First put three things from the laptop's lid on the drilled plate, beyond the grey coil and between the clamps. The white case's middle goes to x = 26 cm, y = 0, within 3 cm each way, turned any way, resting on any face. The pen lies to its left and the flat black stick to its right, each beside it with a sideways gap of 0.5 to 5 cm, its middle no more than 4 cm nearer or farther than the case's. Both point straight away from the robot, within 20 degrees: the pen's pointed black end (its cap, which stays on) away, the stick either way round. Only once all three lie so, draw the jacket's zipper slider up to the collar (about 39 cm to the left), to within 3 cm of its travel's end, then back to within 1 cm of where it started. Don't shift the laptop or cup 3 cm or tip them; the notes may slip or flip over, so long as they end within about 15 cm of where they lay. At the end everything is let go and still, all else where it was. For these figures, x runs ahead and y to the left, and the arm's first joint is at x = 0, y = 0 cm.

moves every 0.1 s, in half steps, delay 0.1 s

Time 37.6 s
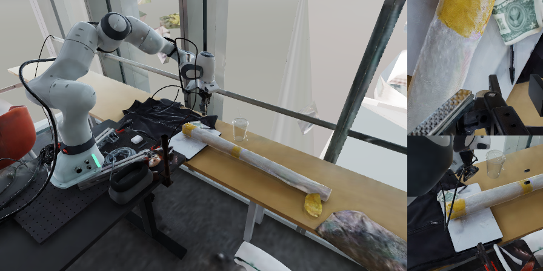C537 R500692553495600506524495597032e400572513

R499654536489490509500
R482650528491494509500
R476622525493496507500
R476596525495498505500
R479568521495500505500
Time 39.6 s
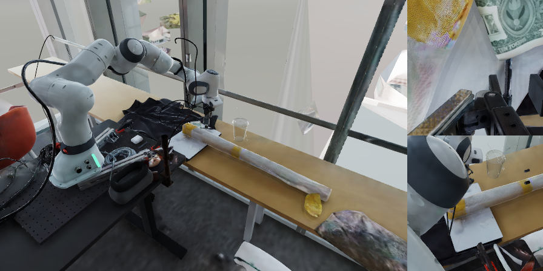C537 R500717558491600501520501598032e409594516

R496498499
R496498499
R496498497
R496498497
R496498497
R498498498
R497510495500500500495
R495524495500500500495
R495528495
R496532499
R500532502
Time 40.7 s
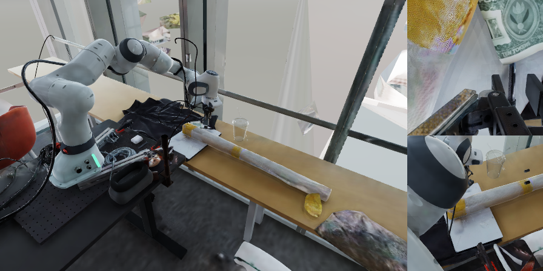C537 R498718558490600501521501598027e409594516

R501530504
R505526505
R507522507
R509520507
R509518507
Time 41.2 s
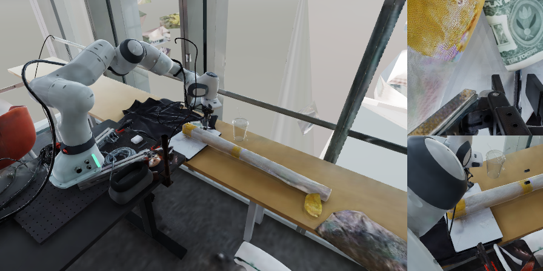C537 R497720557489599500521502598027e408595516

R509518507
R511518508
R511514508503498496490
R509510505502498498490
R506508503502500498493
R504508499
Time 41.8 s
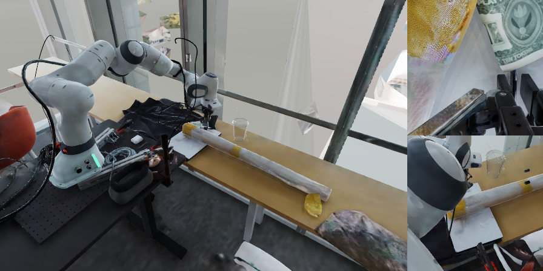C537 R498721558491600501521501598017e409596516

R504508499
R502508498
R502508498
R500508498
R500508498
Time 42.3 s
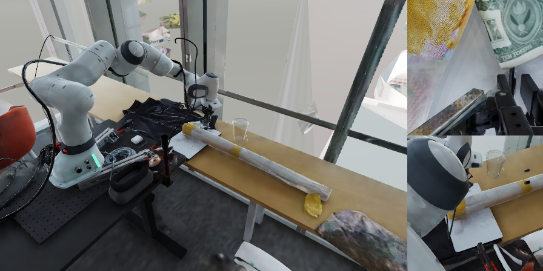C537 R499721558491600502521500598017e409596516

R498508498
R498508498500500500483
R498508498500500500483
R499508496498500500486
R497508492498500502494
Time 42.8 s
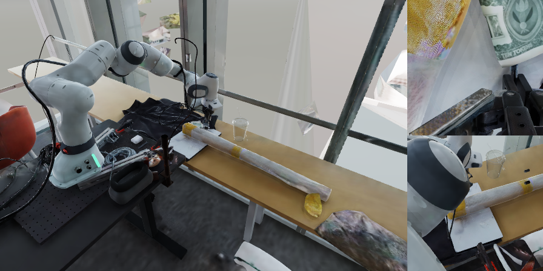C537 R499721559492600503521499598007e409596516

R497508492498500502494
R497508492498500502494
R497508492
R497508492
R497508492
R497508492
R497508492
R497508492
R497508492
R497508492
R497508492
R497508492
R497508492
R497484492
R497460492
R493434491
R491406491
R474374486
R452350481
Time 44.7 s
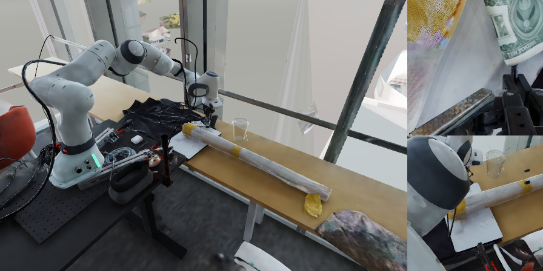C537 R502716560494600503521498598007e407592516

R410360467495488507494
R375376454495476509494
R341406437495464509494
R323426426495458509494
R310436417495454507494
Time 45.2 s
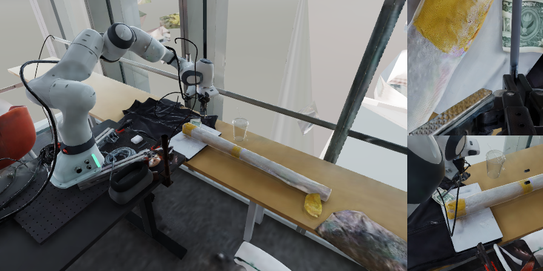C537 R489700557493600501505499600007e396576517

R302440414495450507494
R294438410495446509494
R289436408497444510494
R285434405499444510494
R281436403501442510494
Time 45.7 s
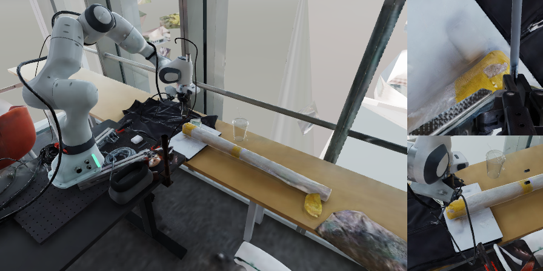C537 R459695548494600495471503596007e378558512

R280442396500442512494
R281450390500440514494
R289462377500440514494
R297474366502440514494
R311486364502446516494
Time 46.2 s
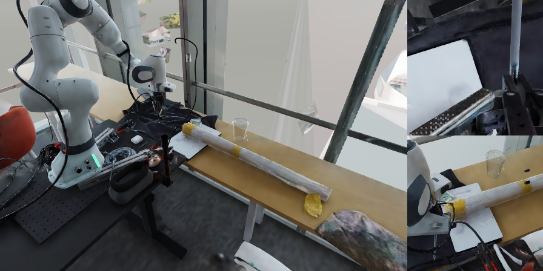C537 R429690534497599490438506578007e365540497

R325494368502450516494
R349506382502462516494
R371516395504474517494
R399522411504484515494
R420524426502492512494
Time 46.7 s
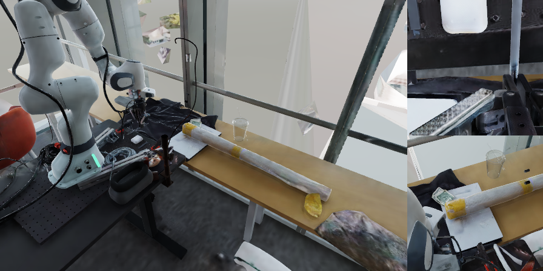C537 R408692517497599488421505562007e364532485

R437522443502496512494
R450518455501498510494
R463516462501500508494
R471516464499500506494
R475514464497500506494
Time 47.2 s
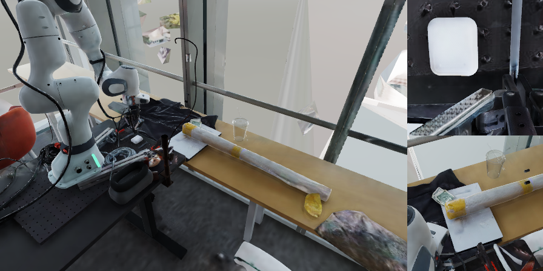C537 R402696514494599490421501561007e364532485

R478510467497500506494
R480506469
R482502473
R481502475
R481500477
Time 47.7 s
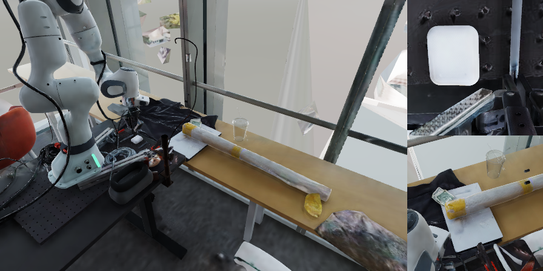C537 R402697512494599490421501561007e364533486

R481500477
R484498482
R487498490
R489496494
R488496496
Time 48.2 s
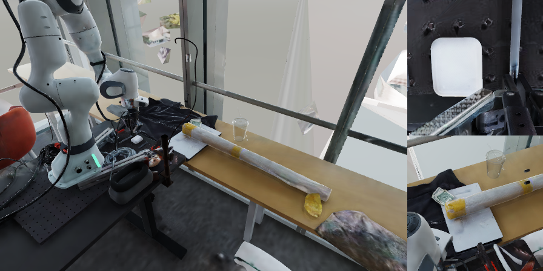C537 R401698510493599489420501561007e365532486

R490498497
R494498501
R495498505
R497498508
R499498508
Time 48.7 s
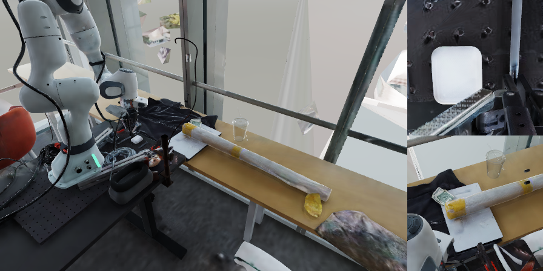C537 R400697509492599489420500561007e365532485

R499498506
hold
hold
hold
R504500501
